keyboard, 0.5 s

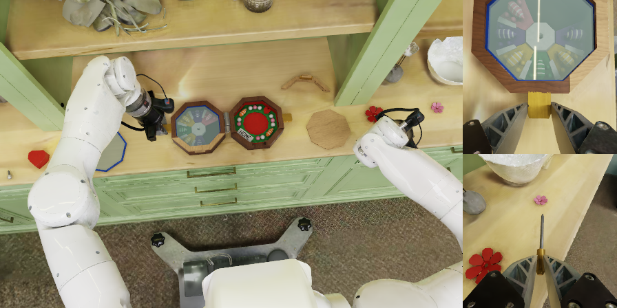R 491 968 420, 57 71 40, 58 -1 -81, 10. L -201 998 449, 26 97 2, 10 -1 -99, 26. Camera 1233, 0 94 34, 100 0 0

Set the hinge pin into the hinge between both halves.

R> a72 r8 s14 q9 x10 L> x26
